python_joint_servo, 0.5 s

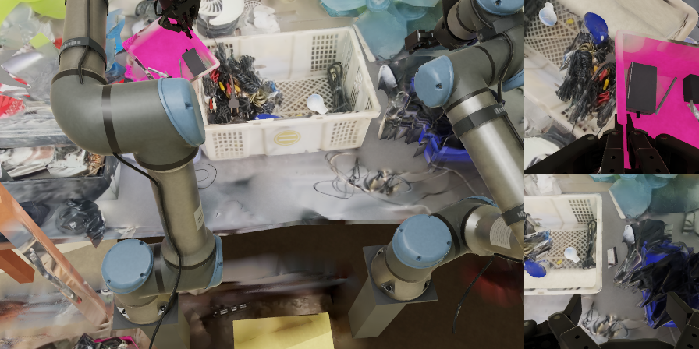R joints -71 -53 -111 -77 81 15, 375 -385 444, 50 0 -87, 1 -100 0, 88. L joints -87 -104 -76 -90 78 -214, 606 174 331, 1 -21 -98, -60 78 -18, 4. Camera -403 75 1211, 53 -5 -85, -9 -100 0
right.servo_j([-1.242, -0.932, -1.937, -1.340, 1.416, 0.262])
right.gripper.move(0.088)
left.servo_j([-1.515, -1.820, -1.330, -1.567, 1.353, -3.744])
left.gripper.move(0.004)

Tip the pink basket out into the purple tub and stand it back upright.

left.servo_j([-1.447, -1.851, -1.295, -1.537, 1.304, -3.833])
left.gripper.move(0.000)
